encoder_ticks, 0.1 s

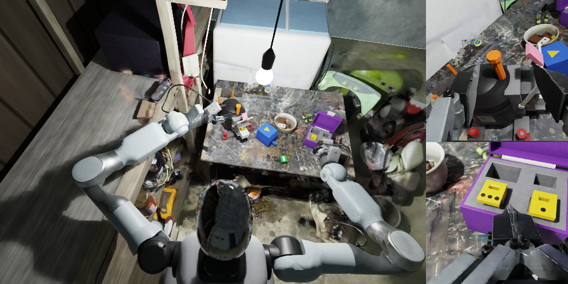R joints 100 2 -145 104 99 -10 22, 591 -506 86, 86 -12 -50, -14 -99 0, 0. L joints 127 44 -105 -98 -86 20 7, 635 -16 283, 59 -69 -41, -80 -52 -28, 50. Camera -97 19 1188, 52 2 -85, 3 -100 -1
3181,2076,399,3228,3175,1930,2297,0,3489,2552,858,936,1071,2280,2125,50

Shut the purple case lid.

3188,2143,440,3219,3276,1873,2323,0,3489,2552,858,936,1071,2280,2125,50
